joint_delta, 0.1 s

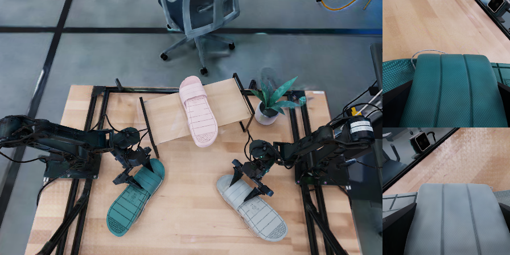R joints -2 90 14 40 -46 -6, -107 -162 63, -68 61 -40, 73 60 -33, 71. L joints 13 67 14 6 42 13, -69 196 67, -56 -62 -55, -83 46 33, 71. Camera -298 13 1031, 42 1 -91, 3 -100 0

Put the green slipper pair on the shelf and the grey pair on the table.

R498454494506543538478 L474343519378465443479
